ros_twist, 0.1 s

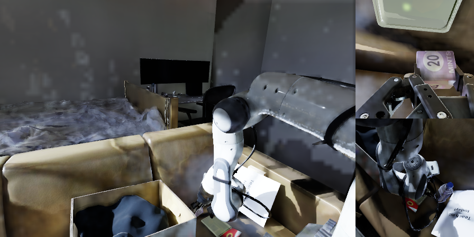R 555 -40 -257, 38 1 -93, -6 100 -2, 45. Camera -3 459 470, 80 -52 -29, -54 -84 2

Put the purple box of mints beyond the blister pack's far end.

twist: {linear: {x: -0.014, y: -0.047, z: -0.023}, angular: {x: -0.02, y: -0.01, z: -0.19}}
gripper: {position: 0.044}
